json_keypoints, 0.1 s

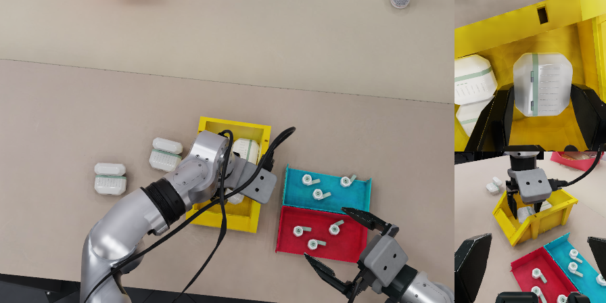R 257 -112 168, 49 80 -33, 86 -52 2, 82. L 332 44 42, -6 -19 -98, -97 26 1, 46. Camera 107 15 1005, 29 4 -96, 15 -99 0
{"right": {"points": [197.5, -208.2, 207.9, 213.1, -85.4, 167.1, 300.2, -138.1, 168.9]}, "left": {"points": [338.9, 67.5, 159.9, 300.4, 53.0, 42.5, 363.7, 35.9, 42.2]}}

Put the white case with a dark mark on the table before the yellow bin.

{"right": {"points": [197.5, -208.2, 208.0, 213.0, -85.4, 167.2, 300.1, -138.0, 169.0]}, "left": {"points": [337.9, 67.9, 162.7, 302.5, 52.4, 45.4, 359.4, 37.3, 45.0]}}
